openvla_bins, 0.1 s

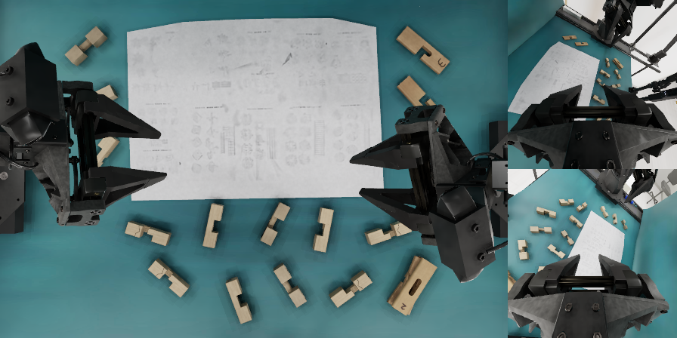R 132 9 501, -77 2 64, -34 -86 -38, 41. L -119 -17 481, 85 1 53, 23 89 -38, 49. Camera 698, 0 -2 -100

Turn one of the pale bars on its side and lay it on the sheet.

125 133 143 139 152 108 159 139 133 136 99 116 131 196
